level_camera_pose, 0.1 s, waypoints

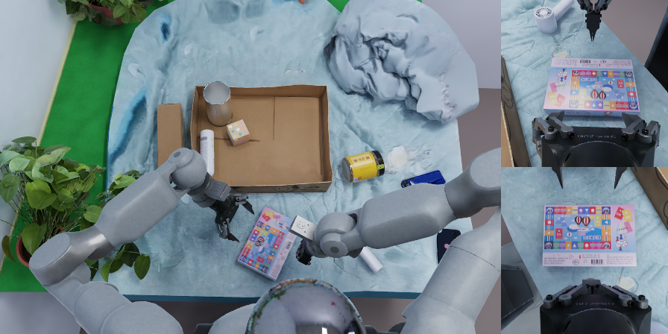R 135 1224 267, -19 98 10, 45 0 89, 0. L -10 1230 338, 51 82 -26, -45 0 -89, 92. Camera 1302, 0 92 40, 100 0 0
R534806317481598510545500589000 L497807335551582474455500411092

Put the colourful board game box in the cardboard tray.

R533812318483598510544499590000 L498814335551582474455500411092
